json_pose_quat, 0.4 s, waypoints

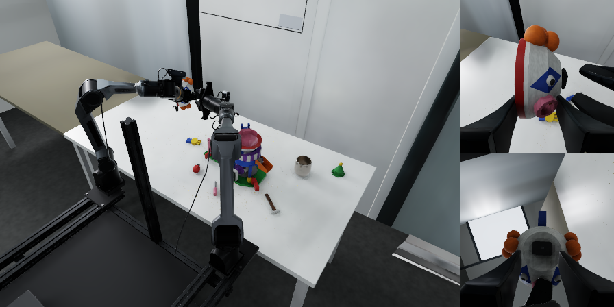R 442 191 276, 30 94 -16, -33 -6 -94, 45. L 386 239 288, 70 41 -58, 44 -89 -9, 46. Camera -458 -636 948, 63 45 -63, 59 -81 1
{"right": {"position": [0.442, 0.191, 0.276], "rotation": [0.647, -0.727, 0.230, 0.000], "gripper": 0.045}, "left": {"position": [0.386, 0.239, 0.288], "rotation": [0.143, -0.871, -0.182, -0.434], "gripper": 0.046}}

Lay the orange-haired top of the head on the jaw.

{"right": {"position": [0.450, 0.219, 0.269], "rotation": [0.643, -0.729, 0.233, -0.002]}, "left": {"position": [0.385, 0.239, 0.288], "gripper": 0.033}}
